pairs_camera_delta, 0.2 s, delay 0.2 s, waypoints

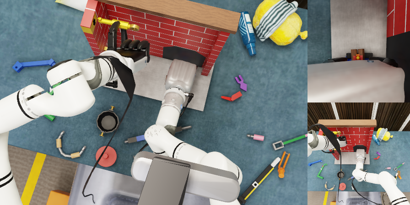R 60 -79 1332, -24 10 96, 25 -95 17, 44, tips -13 68 130, -12 133 136, -17 90 80, -35 89 75, -54 94 72. L -78 -181 962, -25 -91 32, 33 23 91, 19, tips 20 74 128, 23 117 134, 24 86 78, 40 87 71, 58 93 65. Camera 1360, 0 -18 -98

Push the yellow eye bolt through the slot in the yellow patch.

R: position x=+0 y=-1 z=+0 rotation rx=-0.2 ry=-0.4 rz=-0.3 grip=+6 thumb thumb_x=+0 thumb_y=+1 thumb_z=+0 index index_x=+0 index_y=-1 index_z=+0 middle middle_x=+0 middle_y=+0 middle_z=+0 | L: position x=-2 y=+3 z=+17 rotation rx=-0.2 ry=+0.0 rz=+0.1 grip=-19 thumb thumb_x=+0 thumb_y=-1 thumb_z=+0 index index_x=+0 index_y=+0 index_z=+0 ring ring_x=+0 ring_y=+0 ring_z=+0
